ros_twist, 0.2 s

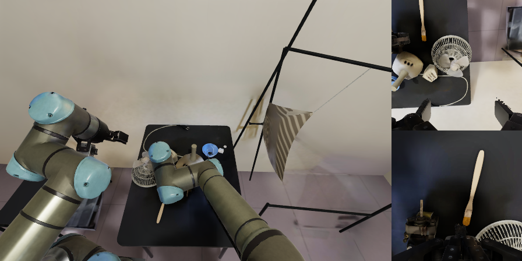R 364 73 159, 17 1 -98, -8 100 0, 0. L 381 272 419, 47 -1 -88, 0 100 -1, 87. Camera -55 -70 945, 70 4 -71, 8 -100 2

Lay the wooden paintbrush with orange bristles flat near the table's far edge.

right_twist: {linear: {x: -0.004, y: 0.002, z: -0.004}, angular: {x: 0.00, y: 0.00, z: 0.00}}
right_gripper: {position: 0.033}
left_twist: {linear: {x: 0.000, y: 0.000, z: 0.000}, angular: {x: 0.00, y: 0.00, z: 0.00}}
left_gripper: {position: 0.087}
